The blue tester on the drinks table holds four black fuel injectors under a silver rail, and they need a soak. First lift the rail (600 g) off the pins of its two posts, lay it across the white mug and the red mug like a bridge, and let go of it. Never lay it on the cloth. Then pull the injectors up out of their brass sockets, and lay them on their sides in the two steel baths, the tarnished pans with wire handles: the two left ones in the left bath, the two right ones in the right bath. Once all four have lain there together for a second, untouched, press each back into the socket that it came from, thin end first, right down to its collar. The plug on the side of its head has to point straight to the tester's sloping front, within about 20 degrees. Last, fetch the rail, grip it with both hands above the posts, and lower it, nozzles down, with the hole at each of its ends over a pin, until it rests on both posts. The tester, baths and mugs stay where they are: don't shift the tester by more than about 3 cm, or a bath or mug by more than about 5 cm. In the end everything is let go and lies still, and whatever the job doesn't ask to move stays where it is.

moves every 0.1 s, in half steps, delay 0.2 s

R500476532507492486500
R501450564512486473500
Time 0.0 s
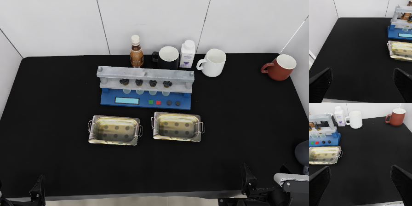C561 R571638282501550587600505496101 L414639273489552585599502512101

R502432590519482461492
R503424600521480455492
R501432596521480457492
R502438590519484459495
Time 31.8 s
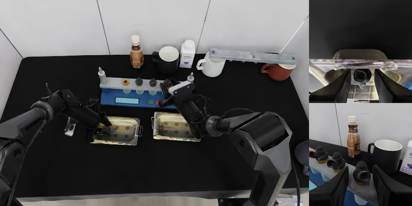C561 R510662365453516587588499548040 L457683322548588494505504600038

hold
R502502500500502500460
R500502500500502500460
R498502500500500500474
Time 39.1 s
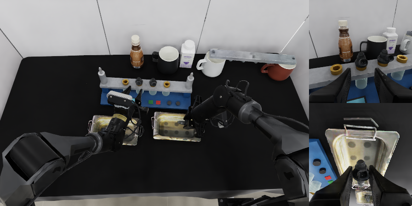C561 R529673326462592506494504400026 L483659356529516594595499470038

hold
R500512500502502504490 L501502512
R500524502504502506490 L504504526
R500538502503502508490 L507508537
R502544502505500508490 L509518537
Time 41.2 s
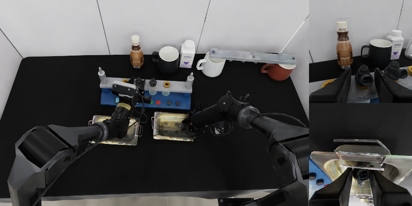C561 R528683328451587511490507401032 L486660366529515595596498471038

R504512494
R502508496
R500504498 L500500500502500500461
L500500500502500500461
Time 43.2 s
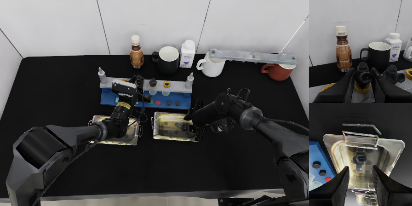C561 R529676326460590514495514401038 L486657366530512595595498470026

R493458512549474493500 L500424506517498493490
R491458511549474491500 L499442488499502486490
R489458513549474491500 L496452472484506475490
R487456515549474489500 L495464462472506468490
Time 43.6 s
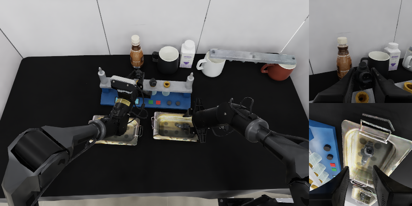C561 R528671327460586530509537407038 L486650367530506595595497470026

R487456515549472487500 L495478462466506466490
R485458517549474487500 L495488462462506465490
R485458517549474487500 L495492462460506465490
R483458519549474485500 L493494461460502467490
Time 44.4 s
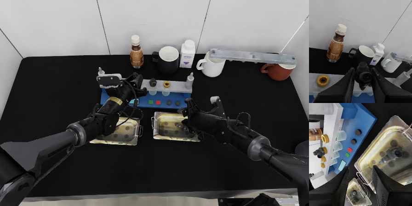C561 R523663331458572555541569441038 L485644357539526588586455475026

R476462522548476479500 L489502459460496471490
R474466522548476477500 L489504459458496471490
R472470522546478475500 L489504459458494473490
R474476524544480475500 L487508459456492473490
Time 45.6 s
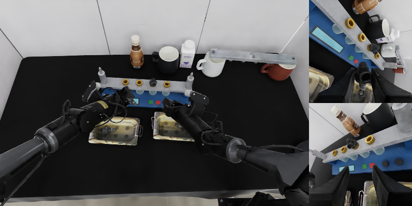C561 R512657342458544579581558511038 L479650339546562563556424534026

R468480532546488469500 L492508467457484485490
R470480532544490469500 L494510468457482485490
R470482532544490469500 L494512468457482487490
R472484532544492469500 L494516470457482489490
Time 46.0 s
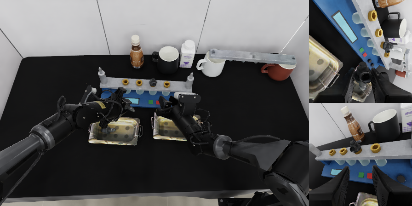C561 R508659347460535585589538526038 L476654334545573552546431556026

R472486532544494469500 L494520472455482491490
R469494538540496471500 L494522472452480493490
R467500542538496473500 L496524472452480493490
R476494530527498484500 L498524474452480495490
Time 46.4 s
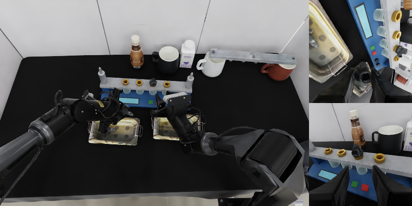C561 R505661352463525589593513535038 L475657330544581539536445575026

R483484517517498493500 L498524474454480497490
R489476507510498501500 L500524474454480497490
R490474505508498505500 L500524476452478499490
R490476503508498505500 L500526478452478501490
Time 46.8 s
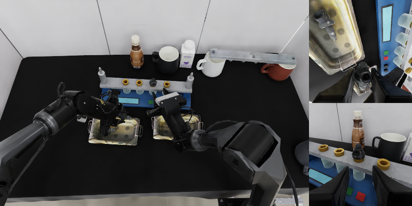C561 R503664356464520591593498537038 L473662327541588523525465590026

R492476503508498505500 L500524478454478501490
R492480501506498504500 L501514480468486500490
R494486502 L501512482476492500490
R496492500 L503510486480496499490
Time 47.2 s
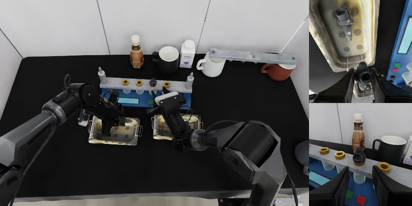C561 R502662356464518592593498537038 L473666325538592507512487598026

R498494500 L503512486480496499490
R500496500 L505512486482496499490
L505512486482496499490
L507510486482496501490
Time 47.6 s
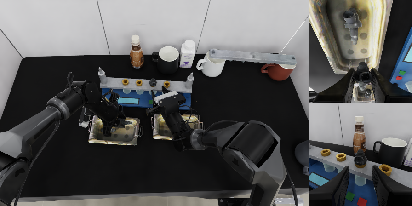C561 R502662356463517591593498538038 L472669324536593501509496600026

L505506488486496499490
L505500488490498497490
L505496488492500497490
L505494488494500498490
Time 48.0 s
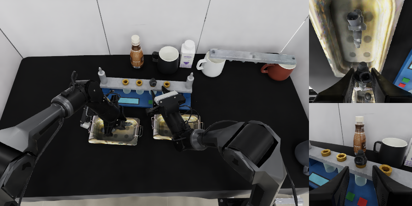C561 R502662356463517591593498538038 L472672324535593496506502600026

L507494488494500498490
L507492488494502498490
L507494490
L504496494
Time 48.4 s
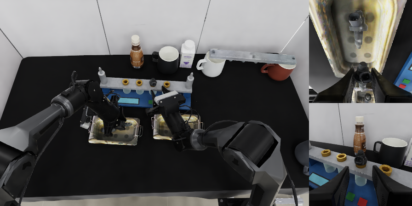C561 R502661356463517591593498538038 L472672323535593495505504600026

L502498496
hold
hold
hold
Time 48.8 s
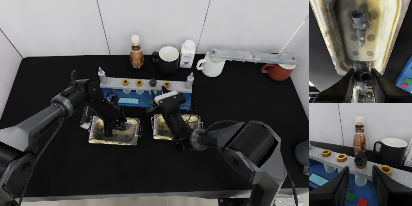C561 R502661356463516591593498538038 L472671322536593493506505600026

R495502512 L502512500500500496490
R490502523 L504524500501500492490
R486506533 L502538500501498490490
R485518537 L500544502499498490490
R492526528494500496500 L498536502501498492490
R494528524494500494500 L496530502500498494490
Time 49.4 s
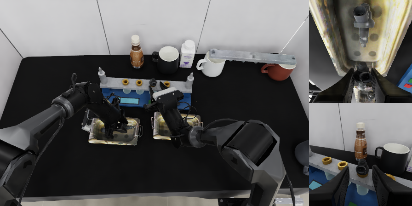C561 R499658360462513592593499538038 L474674321540591492507506600026

R495528520494502496500 L496526502
R495526520494502496500 L496526502500498496490
R497526514494500496500 L496522502
R499526514494500494500 L496522502500498496490
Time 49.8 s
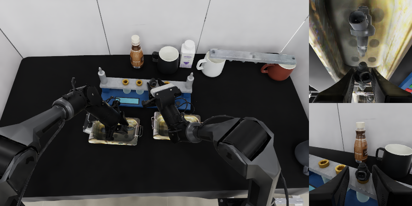C561 R498659363462513592593500538038 L474678322544590492506506600026

R499524514494502494500 L494522502
R499524510494500496500 L494520502500498496490
R499524508494500496500 L494518502
R504524506494502496500 L496516502
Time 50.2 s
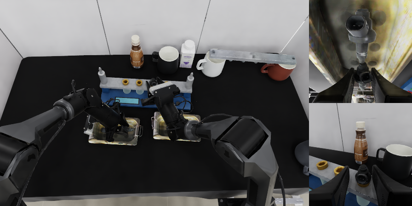C561 R497660365462513592593500538038 L474681322546589492506506600026

R502524504494500496500 L496514500
R502522504494500496500 L494512500
R502522504494500496500 L494510500500498500514
R502518502 L494508500500498500513
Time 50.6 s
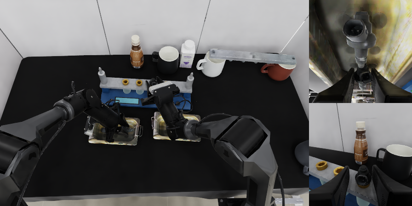C561 R497660366463514592593500538038 L474682322547588492506505600026

R502512502 L494508500500498500510
R500504500 L494508500
L494508500
L496504500
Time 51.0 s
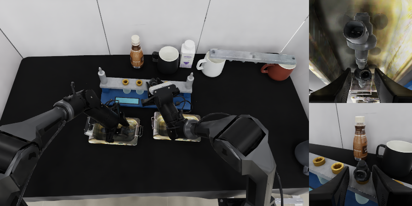C561 R497663366463516591593499538038 L474682322547588493506505600038

R500500500500500500462
R500500500500500500462
R498500500500500500473
R496500498500500500474
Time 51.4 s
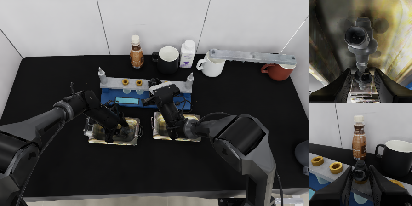C561 R498663366463517592593499537027 L473683322547588493506505600038

R498500498500500500474
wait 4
R498472502508500503490 L500490500500500502500
R496446504514502507490 L500476500500500504500
R498436504515502509490 L482454501506498504500
R498428506517502509490 L464434501512498505500
R496424506517500511490 L464436501514498503500
R498422506517500511490 L444456498516496505500
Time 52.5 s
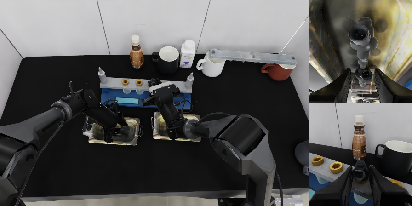C561 R498663366464517592593498537027 L472680322546588494505504600038

R498428506517500511490 L426474495520494505500
R498430506517502511490 L414480496524494506500
R498432506517500511490 L436486503522496506500
R498428506517500511490 L468488506514500503500
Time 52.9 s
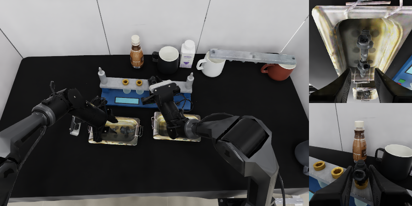C561 R498659366463515592593499537027 L463673321545589503501497600038

R497426508519502511490 L490492505508502503500
R496422506519500511490 L496494502
R498430504515500509490 L498494502
R499434488501498520490 L498492502
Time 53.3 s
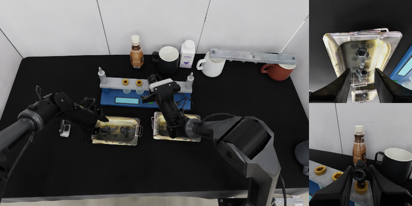C561 R497656367464512592593499537027 L457672321544589509499490600038

R500442470486494529490 L498492502
R501458462473492536490 L498494502
R503474462465492538490
R505486464461494537490
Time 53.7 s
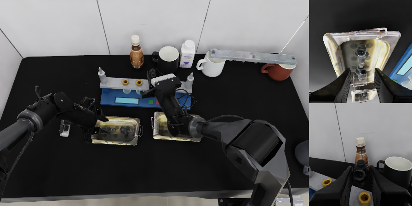C561 R497647365461509592592508538027 L457672321544589510500489599038

R505488464461496537490
R509490465461498537490
R511490465461500535490
R513494465459502535490
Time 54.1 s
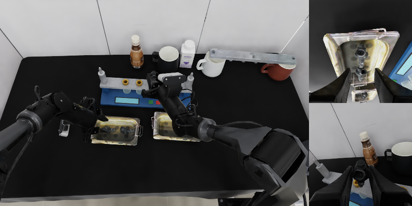C561 R497645360456520588587534536027 L456671321543590510500489599038

R515496465457502535490
R517498465458504533490
R519500465458506533490
R520502467458508529490
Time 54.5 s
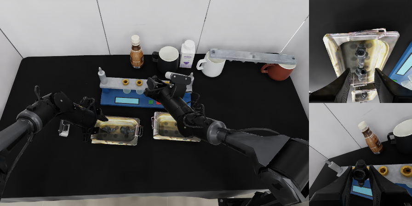C561 R497645354452531582578557525027 L456671322543590510500489599038

R522504468458510529490
R522506468456510529490
R522506468456512529490
R522510469456514527490
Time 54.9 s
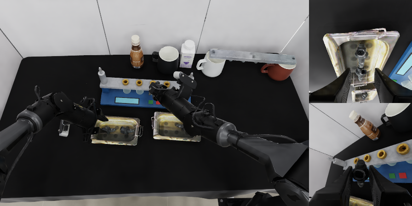C561 R499646349449542575569572506027 L456671321543590510500489599038

R522510469456514523490
R522512469456516523490
R520510471456518523490
R520508473456520521490
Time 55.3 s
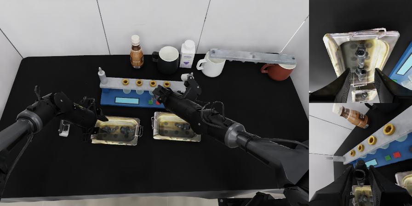C561 R502649344448553566558579482027 L457671321543590510500489599038

R520508475457520519490
R520508477457520517490
R520510477457520515490
R518510477457524515490
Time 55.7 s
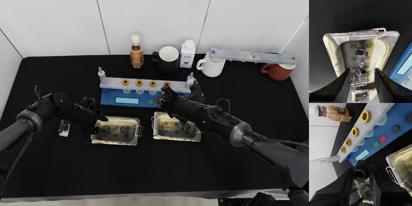C561 R505653339448564556547576456027 L457671322543590510500489599038

R516512479457526515490
R515514481455526513490
R517518483455524509490
R515526483453524507490
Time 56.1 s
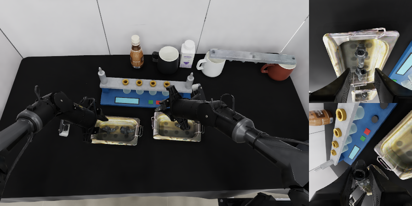C561 R507655335449573546535566433027 L457671322543590510500489599038

R515530483453526507490
R513532483454528505490
R513530483452528505490
R511530485452528503490
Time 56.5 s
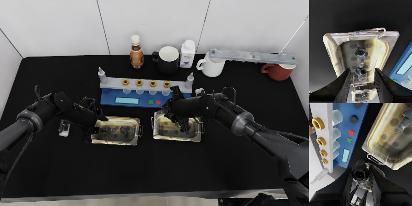C561 R509659333452581533524548416027 L457671322543590510500489599038

R511532485452528501490
R509532487452528499490
R509532487452528497490
R507522488466522498490
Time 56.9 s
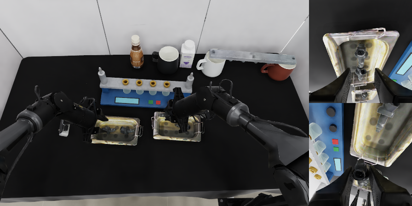C561 R511664330456588518511526404027 L457671322543590510500489599038

R507520490474516498490
R507518492480512497490
R506520494482510497490
R506520494482510497490
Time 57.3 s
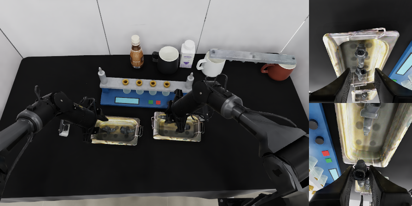C561 R512668329458591508501509400027 L457671322543590510500489599038

R506520494482510497490
R506520494482510497490
R506514494486508497490
R504508494490506499490
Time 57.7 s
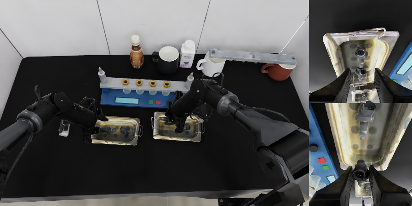C561 R512671329460592502498501400027 L457671322543590510500489599038

R504504496494504500490
R504502496494504500490
R504502496494504500490
R504502496494504500490
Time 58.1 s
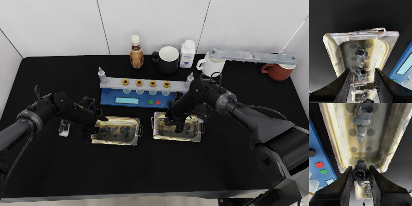C561 R512673329461592500497498400027 L457671322543590510500489599038

R504502496
R502500498
hold
hold
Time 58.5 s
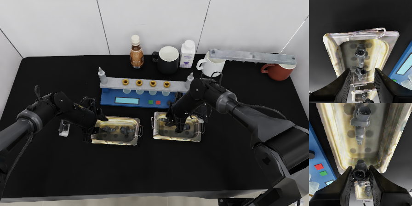C561 R513673328461592498495496400027 L457671322543590510500489599038

hold
hold
R500512500500500504490
R498524498501500508490
R498538498501500510490
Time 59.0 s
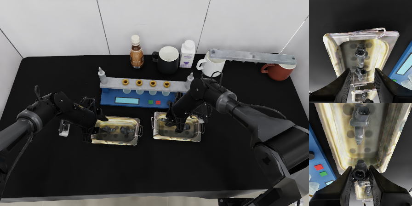C561 R513673328461592498495496400027 L457671322543590510500489599038

R500546498501498510490
R500544500501498510490
R500540500503498510490
R500532500503498508490
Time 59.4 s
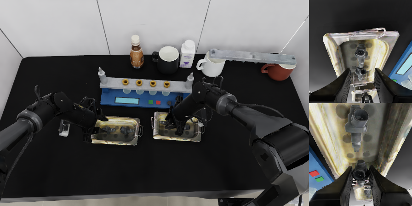C561 R512678327456590496495493400027 L457671322543590510500489599038

R500528500504498506490
R502522500
R502518500502500502490
R502512500
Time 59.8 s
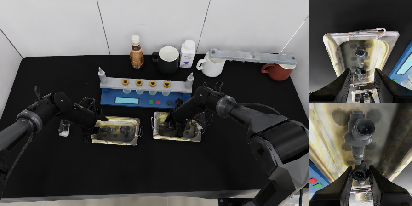C561 R512683328451587497495494400027 L457671322543590510500489599038

R502508498
R504506498502498500514
R504506498502498500513
R502504498502500500510
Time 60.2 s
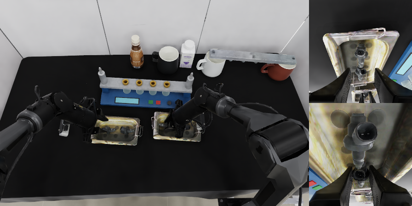C561 R512684328450587497495494400027 L457671322543590510500489599038

hold
hold
hold
R500486500500498498500
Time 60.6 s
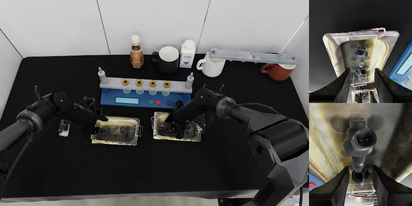C561 R512685328450587498495495400038 L457671322543590510500489599038

R500474500500498496500
R520448499508504497500
R542424497516508497500
R551438494518510499500
R551466492516510499500
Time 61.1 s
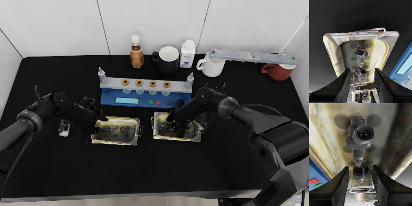C561 R514680328451587501493497400038 L457671322543590510500489599038

R545486491512508499500
R534490496514506499500
R528488502514506499500
R522488504512504499500
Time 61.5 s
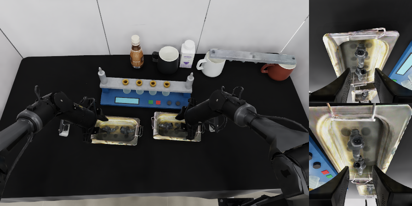C561 R522675326452587509489504401038 L457671322543590510500489599038

R520488503510504501500
R518488501510504501500
R518490501510504501500
R516490501508504501500
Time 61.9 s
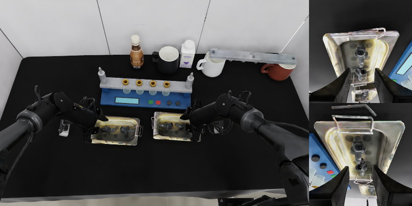C561 R525674326453587515486510401038 L457671322543590510500489599038

R510492503506502500500
R504492502
R502492504
R502492504
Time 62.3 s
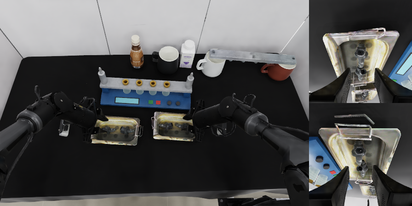C561 R527674326453586518485512402038 L457671322543590510500489599038

R502492504
R502492502
R500494502
R500496502
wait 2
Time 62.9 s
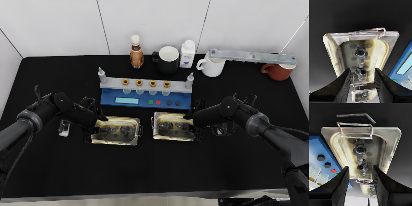C561 R527673326453586519485513402038 L457671322543590510500489599038

R500514504500498504500
R497528508499498508500
R497542508497496512500
R498548506495496512500
R498544502495496510500
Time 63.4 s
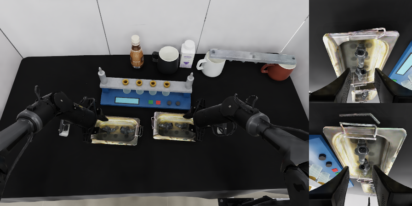C561 R527674327450584520485514402038 L457671322543590510500489599038

R498536500495496508500
R498532500496496506500
R500530498496496506500
R500528496496498504500
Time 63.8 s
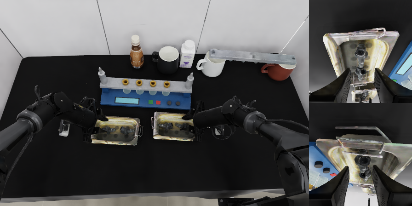C561 R527679328445581519486513402038 L457671322543590510500489599038

R498526496496498504500
R498526496496498504500
R500522496
R500520494
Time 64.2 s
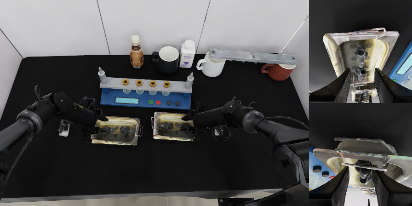C561 R527682329443580518487513402038 L457671322543590510500489599038

R500516494
R500514494
R500512494
R500512494
